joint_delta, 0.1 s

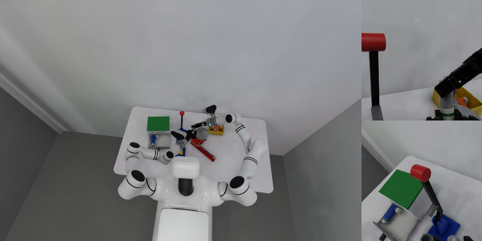R joints 58 83 -119 -56 101 59 -16, 481 -50 210, 24 60 -76, 60 -71 -37, 41. L joints -53 -102 -15 -89 28 50 62, 456 -43 167, 77 -49 -41, -45 -87 18, 21. Camera -170 18 1379, 51 3 -86, 6 -100 0

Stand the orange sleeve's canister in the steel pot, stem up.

R499506497500495493501469 L500500500499500500500488
